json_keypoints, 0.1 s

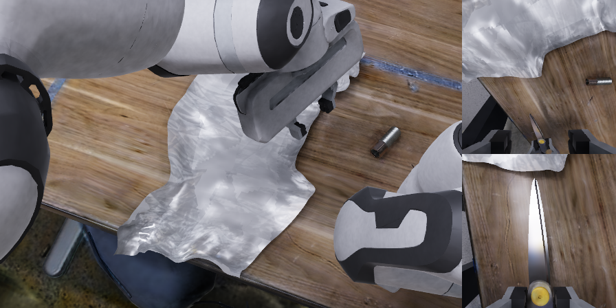R 409 -142 103, 2 4 -100, 98 -20 1, 21. L 483 29 216, -18 -39 -91, 91 -42 0, 45. Camera 51 -12 889, 44 16 -88, 34 -94 0
{"right": {"points": [407.1, -147.1, 222.7, 389.3, -138.2, 102.6, 429.5, -146.4, 103.1]}, "left": {"points": [504.5, 75.4, 324.7, 512.6, 15.2, 216.2, 453.7, 42.8, 216.0]}}

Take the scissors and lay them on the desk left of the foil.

{"right": {"points": [421.6, -118.0, 254.6, 416.0, -104.1, 135.1, 435.1, -109.9, 135.2]}, "left": {"points": [504.3, 75.1, 324.7, 512.5, 15.1, 216.2, 453.7, 42.5, 216.0]}}
